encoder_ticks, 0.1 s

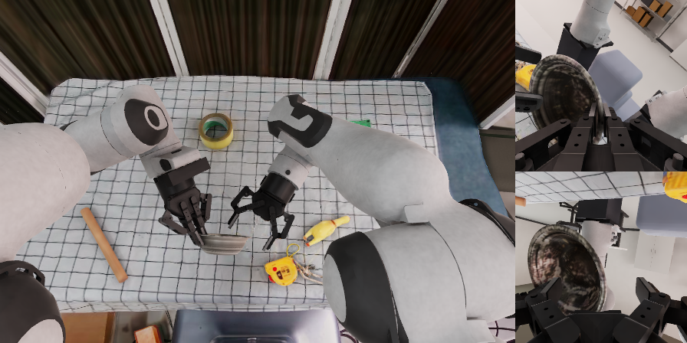R joints 10 42 1 -99 43 70 -27, 380 11 152, -86 49 -15, -47 -87 -14, 85. L joints -6 19 4 -117 -28 81 84, 366 113 192, -76 -41 -51, -64 63 44, 7. Camera 222 -25 866, 41 3 -91, 5 -100 -1
2162,2530,2058,921,2538,2844,1735,85,1974,2269,2092,720,1735,2973,3002,7

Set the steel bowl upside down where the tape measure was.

2149,2548,2054,964,2528,2823,1749,85,1974,2269,2092,720,1735,2973,3002,0
